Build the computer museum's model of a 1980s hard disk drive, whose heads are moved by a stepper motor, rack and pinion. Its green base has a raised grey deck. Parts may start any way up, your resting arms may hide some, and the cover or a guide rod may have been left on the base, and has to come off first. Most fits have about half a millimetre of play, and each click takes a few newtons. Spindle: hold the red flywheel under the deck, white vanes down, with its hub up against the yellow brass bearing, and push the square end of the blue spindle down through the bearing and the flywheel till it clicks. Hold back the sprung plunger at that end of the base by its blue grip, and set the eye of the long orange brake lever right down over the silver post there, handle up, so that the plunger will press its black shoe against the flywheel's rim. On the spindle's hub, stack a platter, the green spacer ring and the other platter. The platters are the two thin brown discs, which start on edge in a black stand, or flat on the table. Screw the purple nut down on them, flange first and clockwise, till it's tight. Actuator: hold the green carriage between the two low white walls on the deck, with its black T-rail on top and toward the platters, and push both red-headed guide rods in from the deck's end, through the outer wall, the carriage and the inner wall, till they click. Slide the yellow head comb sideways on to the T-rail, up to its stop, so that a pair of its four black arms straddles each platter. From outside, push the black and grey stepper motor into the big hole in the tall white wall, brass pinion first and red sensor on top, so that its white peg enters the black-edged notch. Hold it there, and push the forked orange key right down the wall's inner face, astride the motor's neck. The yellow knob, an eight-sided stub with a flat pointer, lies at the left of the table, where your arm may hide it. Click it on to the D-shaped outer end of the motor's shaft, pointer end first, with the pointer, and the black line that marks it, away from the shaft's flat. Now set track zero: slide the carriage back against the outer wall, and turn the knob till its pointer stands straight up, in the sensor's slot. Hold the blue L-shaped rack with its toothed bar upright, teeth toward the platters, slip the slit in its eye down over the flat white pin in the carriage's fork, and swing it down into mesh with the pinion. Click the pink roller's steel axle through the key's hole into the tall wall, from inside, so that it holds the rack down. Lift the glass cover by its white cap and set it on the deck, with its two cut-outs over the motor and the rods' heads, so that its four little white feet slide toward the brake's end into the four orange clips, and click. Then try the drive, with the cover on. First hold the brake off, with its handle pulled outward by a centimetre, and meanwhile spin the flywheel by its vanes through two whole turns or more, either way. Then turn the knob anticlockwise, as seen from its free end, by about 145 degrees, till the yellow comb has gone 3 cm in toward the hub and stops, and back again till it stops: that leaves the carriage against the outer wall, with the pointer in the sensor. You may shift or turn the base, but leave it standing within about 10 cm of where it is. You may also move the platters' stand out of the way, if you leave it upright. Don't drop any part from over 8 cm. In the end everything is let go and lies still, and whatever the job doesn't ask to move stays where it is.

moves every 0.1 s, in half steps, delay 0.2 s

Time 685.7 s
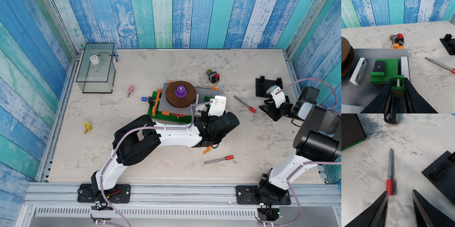C560 R596724388450562561575496566033 L540709378515538591599499484014

R477526479490496507500
R477522481492496506500
R477522481492496506500
R479520481492496506500
R481516483492496506500
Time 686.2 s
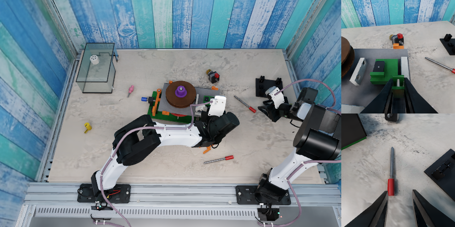C560 R595725387450562560575497566033 L540709378515538591599499484014

R489510487494498504500
R491506490496498504500
R492504492
R494502494
R496502496
